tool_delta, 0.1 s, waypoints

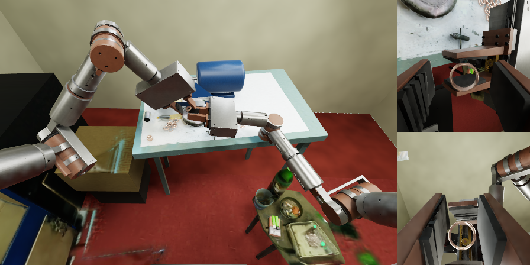R -25 436 456, -100 -9 4, -4 1 -100, 21. L -41 406 455, 51 84 18, 86 -51 -3, 40. Base. Head 0 49. Camera 589, 0 76 65, 100 0 0

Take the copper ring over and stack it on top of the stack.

R500500500500500500479 L500500500500500500460 B500500501 E500499
